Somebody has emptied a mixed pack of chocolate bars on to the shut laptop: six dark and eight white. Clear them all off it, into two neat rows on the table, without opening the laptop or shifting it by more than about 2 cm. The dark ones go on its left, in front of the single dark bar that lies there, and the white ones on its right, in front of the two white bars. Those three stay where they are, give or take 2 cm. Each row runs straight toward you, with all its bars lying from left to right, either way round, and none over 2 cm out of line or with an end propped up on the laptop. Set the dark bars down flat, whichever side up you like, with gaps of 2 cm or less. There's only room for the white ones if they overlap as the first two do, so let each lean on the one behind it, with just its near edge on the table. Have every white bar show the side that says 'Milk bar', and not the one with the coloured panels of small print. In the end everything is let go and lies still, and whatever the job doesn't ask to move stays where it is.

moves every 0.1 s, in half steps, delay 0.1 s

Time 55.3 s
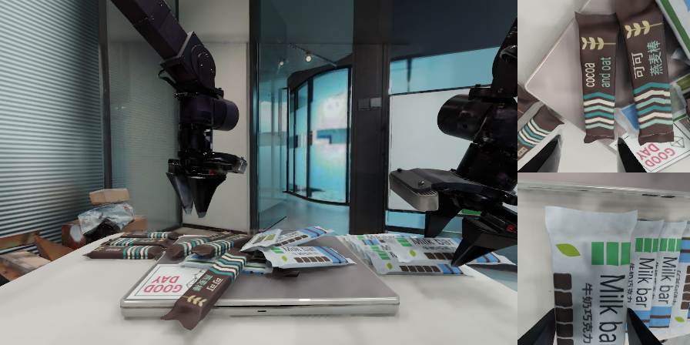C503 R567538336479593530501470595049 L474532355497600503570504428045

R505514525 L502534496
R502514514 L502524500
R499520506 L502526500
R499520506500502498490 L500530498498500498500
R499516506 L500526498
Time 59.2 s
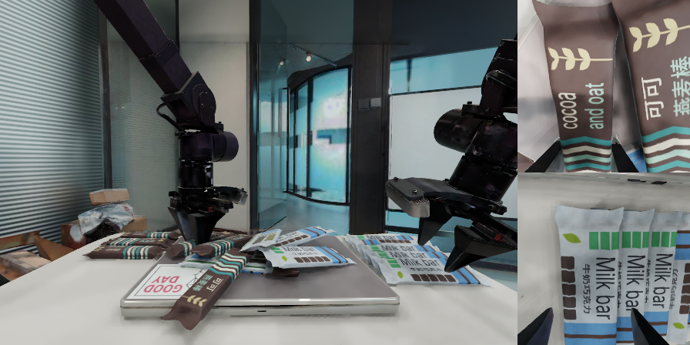C503 R570534340471592528505473596057 L475543354499600501570501429034

R492390487469484571500 L468394496500530504490
R485394490467484574500 L426406493502548502490
R483390492469484573500 L387444484502560502490
R485408494477488556500 L366478477500568504490
R485430492485492540500 L371488482502572502490
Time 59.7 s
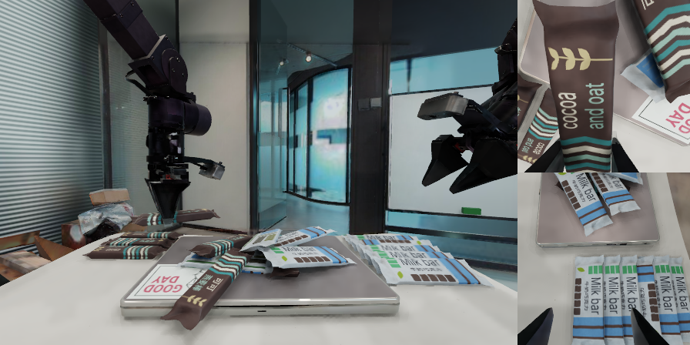C503 R570509341426567504504498600057 L453531350498600499536500407034

R489462493491496521500 L387506488504570500490
R493482495497500510500 L399526489504566500490
R496492498 L436530494502548500490
R496492500 L470524500504530499490
R496492500 L493508505504516499490
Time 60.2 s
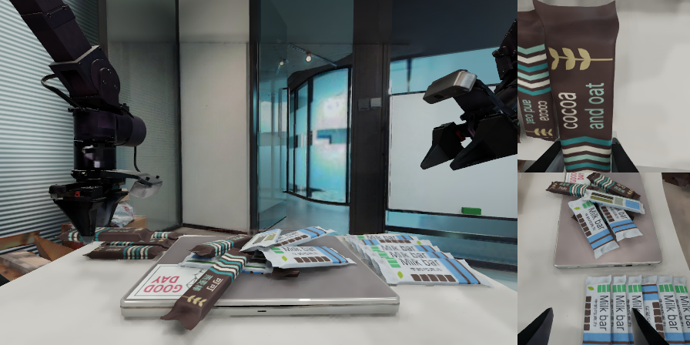C503 R569507341423563501502501600057 L435538347498600501500501400034

R496492500 L500500502500508498490
R496494500 L500492500
R498496500 L500490500
L500490500
L500490500
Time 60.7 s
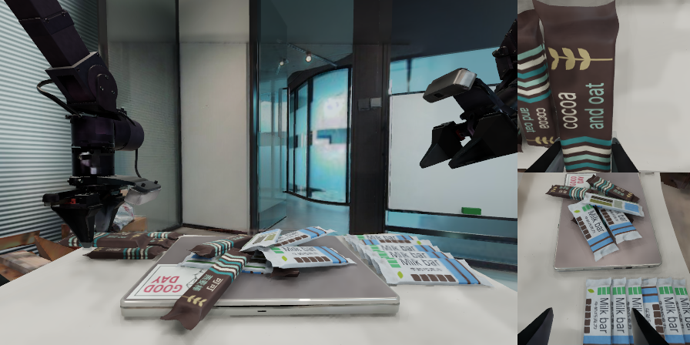C503 R569506341422562501503502600057 L436538347498600501498501400034

L500490500
L500492500
L500496500
hold
hold
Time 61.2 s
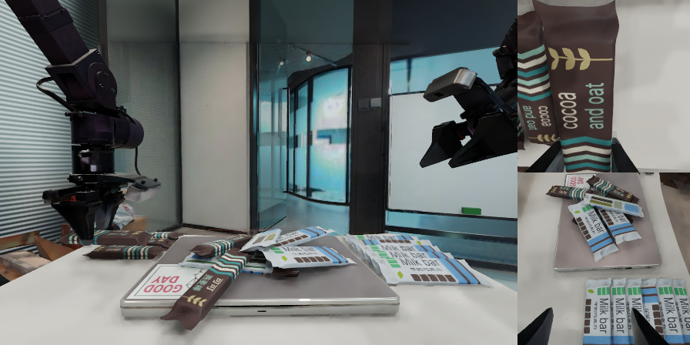C503 R569506341422562501503501600057 L436537347499600501498501400034

L501516508
L502530514
L502536514500500498490
L501524508
L501520506
L501522504
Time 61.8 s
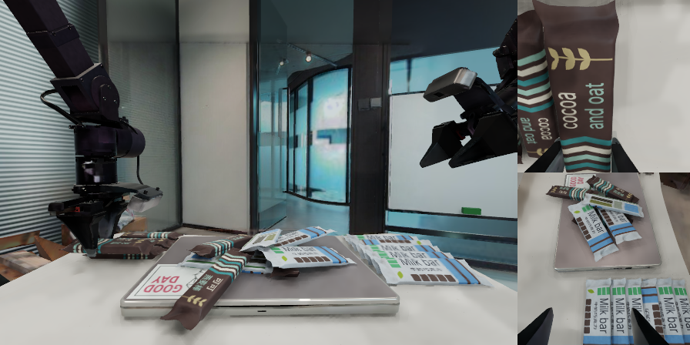C503 R569506341422562501503501600057 L436542350500600501498501400034

L502524502
L500524498498502500490
L500524498
L500522498
L500522498
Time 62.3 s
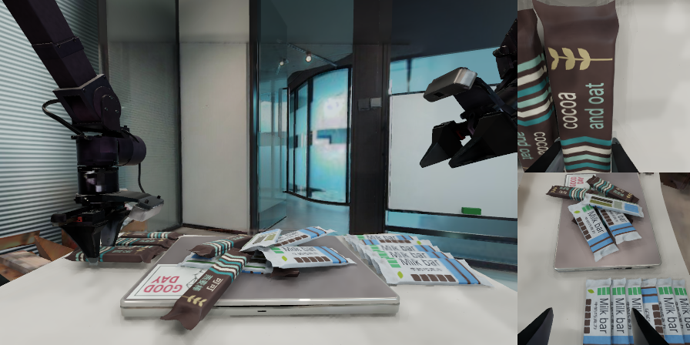C503 R569506341422562502503501600057 L436546350500600501497501400034

L500516498
L500510498
L500506498
L500506498
L500506498
L500506498
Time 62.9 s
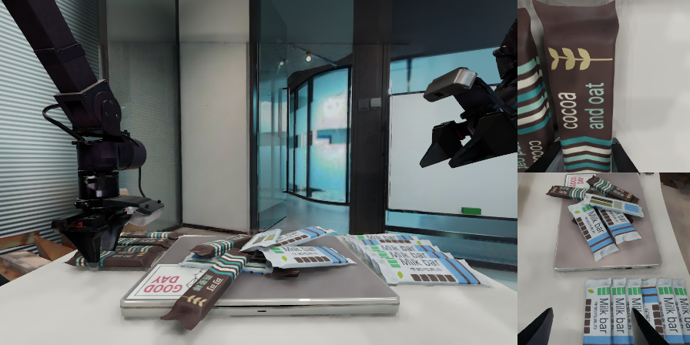C503 R569506341422562502503501600057 L436548350500600501497501400034

L500504498
hold
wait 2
L500500500500500498514
L500500498500500498506
hold
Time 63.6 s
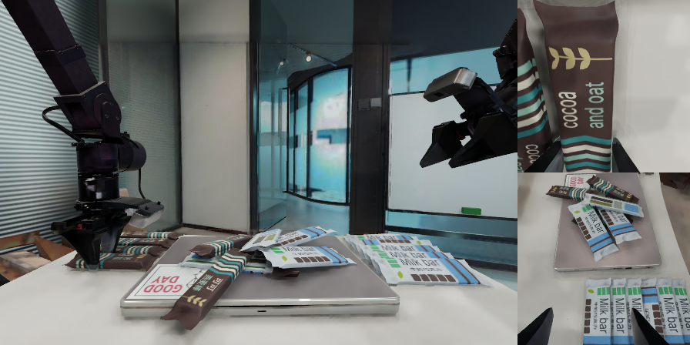C503 R569506341422562502503501600057 L436548350500600500497500400041

hold
hold
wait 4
L500482502
L500466500
L528438499494478499500
